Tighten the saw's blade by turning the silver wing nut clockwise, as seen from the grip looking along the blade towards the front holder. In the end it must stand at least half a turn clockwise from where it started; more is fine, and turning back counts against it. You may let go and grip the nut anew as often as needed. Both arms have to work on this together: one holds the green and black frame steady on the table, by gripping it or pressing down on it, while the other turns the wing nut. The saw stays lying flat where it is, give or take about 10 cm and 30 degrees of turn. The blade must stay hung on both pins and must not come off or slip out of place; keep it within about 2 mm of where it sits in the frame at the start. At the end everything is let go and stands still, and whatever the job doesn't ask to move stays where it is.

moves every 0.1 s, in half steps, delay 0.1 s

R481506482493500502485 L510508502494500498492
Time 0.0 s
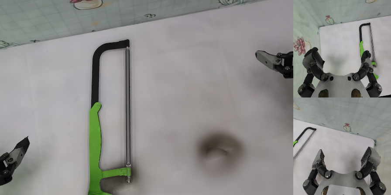C578 R565641310462556574589498546121e621637199 L428640260496560580600501505121e468630147

R464514466485500505485 L521516501491502497492
R448514456483500507476 L530518506489502496487
R446514455481500506483 L530520506486502497491
R440514453481500506490 L531520507486502497494
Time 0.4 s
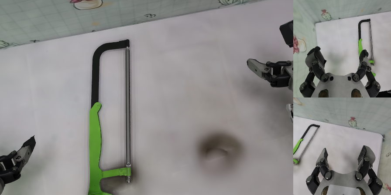C578 R558644303462563568589506545096e617638198 L432644260498566575600499504108e468630148

R462506471488500504500 L519512505492502497500e480494497
R460508469490498505484 L521514506492502497491e476492496
R455512460485500505484 L523522500488502498492
R444518450481500506491e480502501 L531526503487502495495
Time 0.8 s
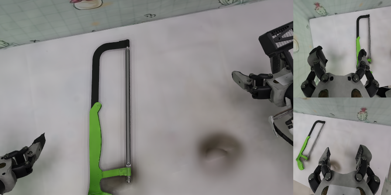C578 R549647296460568561589513544081e612639198 L437647261500571570600497503100e465630149

R462510471488500504500e495500507 L518514504492500497500
R463512472490498505484 L519514505492502497491e473490499
R457516461485500505484 L524520504488502498491e466486500
R446522451482500504490 L525526503485502499495
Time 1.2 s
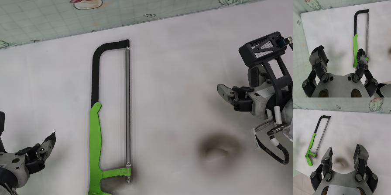C578 R541650288457573554589521541066e609639198 L442651262502576565600494503092e463629150

R463514467489500502500 L518516502492502499500
R462512469488500504484 L518516504492502497492
R455518460485500505485e487500502 L522522504491500497492e471488504
R443522452483498505491e485500501 L528524506489502496494e464484506
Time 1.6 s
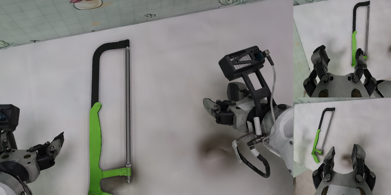C578 R532654280456577546588528538051e604639196 L446655262504581559600493503084e460628152

R464514470490498503500 L515518501492502499500
R464512470490500503484 L516516504492502499491
R457520461486502503484 L523522502490502498492e479490511
R444526448482498504490 L528526504491502497495e474488512
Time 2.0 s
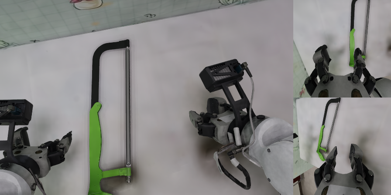C578 R524657273454579540588533535036e601639196 L450659262506584553600491503076e456626153

R465518466489498502500 L515518501492502499500
R465516466490500503484 L514518503492500499491
R457522459486502503484e488498493 L519522505491500497491
R446528449483500505491e483498494 L526528503491502497495e477488515
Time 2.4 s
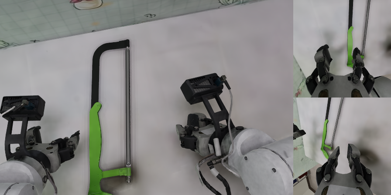C578 R516661265452582532587539531020e596639193 L454664263508587548599490503068e453625156

R466516471490498503500 L518518504494502498500e468480507
R465516468490498503484 L511520500493502502492
R457524461488500504484 L516524502492500499492
R446528449486500503494 L525528503489502496495
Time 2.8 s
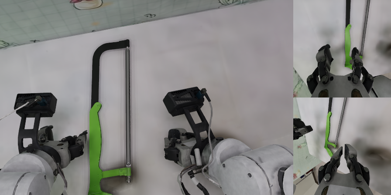C578 R508665258450583525586543528003e593638192 L457668263509590543599488503060e450623158

R467520467491500501500 L516518504492502497500e479486516
R467520467490500503500e492498499 L515518505494500498500e474484514
R457526459488500504500e488498498 L512526502491500501500
R470518470493498502500e495500507 L513518500e504502512
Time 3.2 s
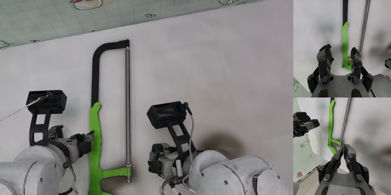C578 R500670251448583519585547524000e590637190 L461673263511592538599487503058e448622161

R489504490e508504518 L506504502e503502503
R481512487496500501500 L509510503498500499500
R478514484 L510512502
R486506486e496500505 L508508501e492494505
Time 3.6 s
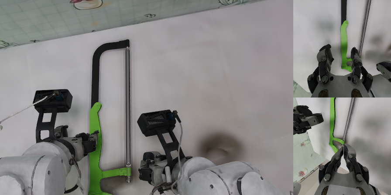C578 R495673247447584515584549522000e590637191 L463675264512593536599486503058e449622163

R483510483496500501500 L508512501496500499500e486490510
R485510488e498500506 L502510501e492494510
R481512482495500502500 L506510502496502501500
R488506491e501500509 L504508501e497496508
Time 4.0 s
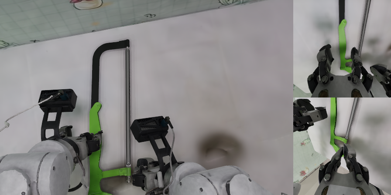C578 R492675244447584513584550521000e589637191 L464677264513593534599485503058e447621164

R485510484496500501500 L508510501
R491508495e499500508 L502506501e494496504
R487508489497498501500 L504508501496500499500
R491504495e501502509 L500504500e494496506
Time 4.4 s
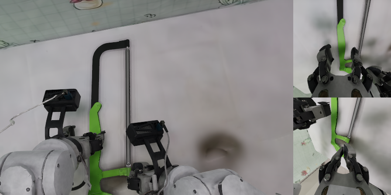C578 R490676241446583511584552519000e588637192 L466679264513594532599485503058e447621165

R489506490498500499500 L504504501
R492504497 L502504501
R497502497e501500504 Le490492503
R494502498499500502500 L502504501e487490506
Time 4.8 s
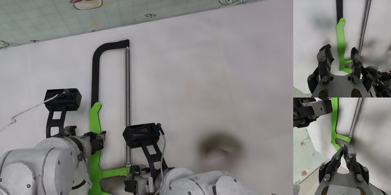C578 R488677240446584510584552519000e588637193 L466680264514594531599484503058e447620166

R494502498e501500504 Le492494504
R493504495 L500504500
R497502497e500500506 Le496496505
R494504494498500499500 L502504501498500499500
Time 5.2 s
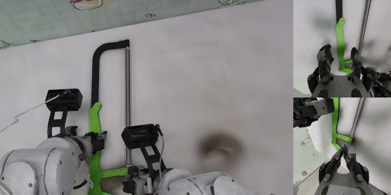C578 R487678239445583510583552518000e588637193 L467680264514594531599485503058e445619166

R491506495 L500506500
R493502495e497500501 Le495494507
R493502495497500501500 L504504501
R496502499e501500504 Le495494507
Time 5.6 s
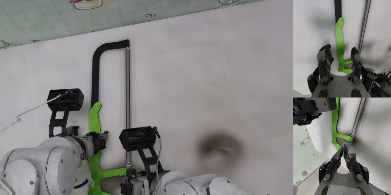C578 R486679238446584509583552518000e588637194 L467681264514594531599484503058e445619167

R494504498 L500504500497500501500
R496502499
R497500497
hold
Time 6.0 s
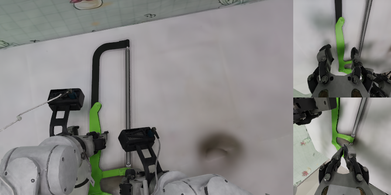C578 R485679238446584508583552517000e587637194 L467682264514594530599485503058e444618168

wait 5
R497506501 L500516500496500505500
R497506501e501500504 L500516500496500505500e502500511
R496508499 L504520499496502505500
R497510501 L499522502495502507500
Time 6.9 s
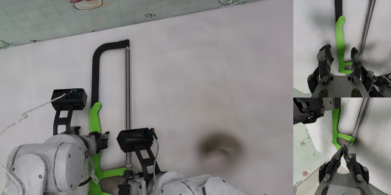C578 R485680237445583508583553517000e587637194 L467684264511595528599488503058e445618170

R498508499 L502520501495500507500
Re501500503 L502508501499500504493e495494509
R498506499 L502508501499500502493e493492508
R496510499 L496512501499500504500
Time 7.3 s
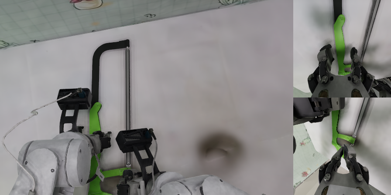C578 R484681237445583509583553517000e587637194 L468687264508596526600491503054e445618172

R498508499e501500504 L496510499e498498506
R496508499 L500508500497500501500
R499508502 L498506499
R498510499 L500504500499500502491
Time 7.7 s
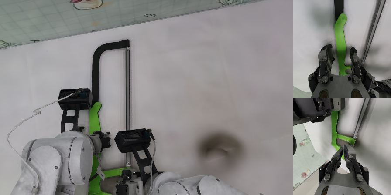C578 R483683237445583509583553517000e587637195 L467689264506597524600493503051e445618173

R498504499e501500504 L500502500500500500491e495496502
R496508499 L502502501500502500495
R496512501500498500500 L496500501
R498508499 L496500501500500500460
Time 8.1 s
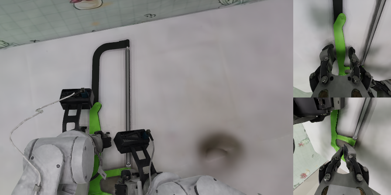C578 R482684237445583508583553518000e586637195 L468690264506597524600493503043e444617174

L498500499500500500460
L498502499500500500472
L498500499500500500474
L500500500500500500474
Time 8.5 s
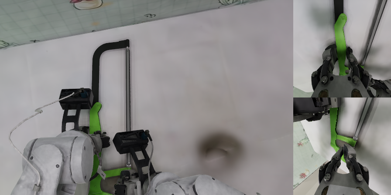C578 R482685237445583508583553518000e586637195 L467690264506597524600493503028e444617174

L500500500500500500474
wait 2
R496508501
R496508501e498500506 Le500500500
R492514499
R506512500
R522508499
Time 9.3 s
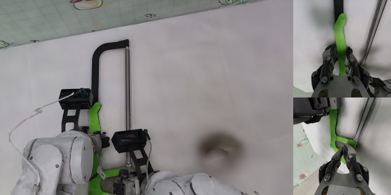C578 R481686237445583508583553518000e586637196 L467690264506597524600493503028e444617173

R530502500
R529500498499502502500
R520502497e508500471
R520506499499506502500e504498461
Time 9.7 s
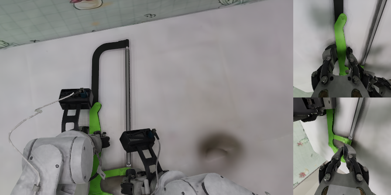C578 R486686238444582508582554518000e590638194 L467690264506597524600493503028e444617173

R518506496496510505500
R515504495496508505500
R508504496e511502498 Le501500498
R509508499499506504500
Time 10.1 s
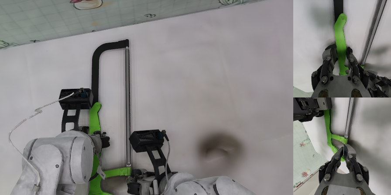C578 R488686237442581510581557513000e591637188 L467690264506597524600493503028e444617174

R506506500e513502494 Le500500500
R510510495499508504500
R508508496499506502500
R506508494e509502499 Le500500500
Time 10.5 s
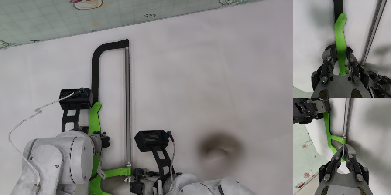C578 R489687238440579513580559510000e593638187 L467690264506597524600493503028e444617174

R503508497499506502500
R503508499e508500496 Le500500500
R502512494499506504500
R501510496
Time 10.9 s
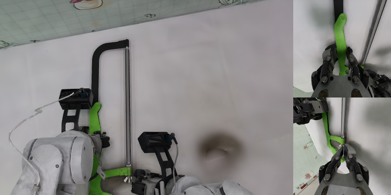C578 R490687238439578515579561507000e594637186 L467690264506597524600493503028e444617174

R505508493
R502504494
R501502496
hold
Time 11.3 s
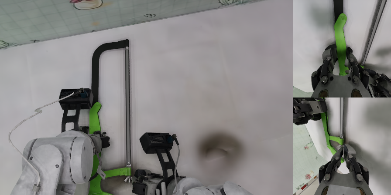C578 R490688237438577515579561506000e595637185 L467690264506597524600493503028e444617174

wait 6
Re504502508 Le500500500
R498504499499504502500
R497504501e505502504 Le500500500
R499508496499504502500
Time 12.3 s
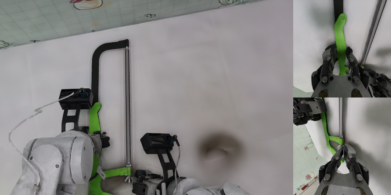C578 R490689237438577516578562504000e595637185 L467690264506597524600493503028e444617174

R501508498e505502504 Le500500500
R497506497
R494504498
R496500501
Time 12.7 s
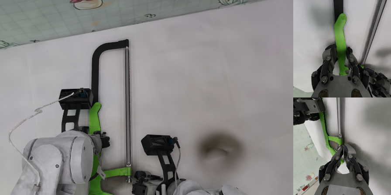C578 R490690237438577517578562503000e596637185 L467690264506597524600493503028e444617174

hold
R506494502
R515486501498496499500
R508476501499490496500
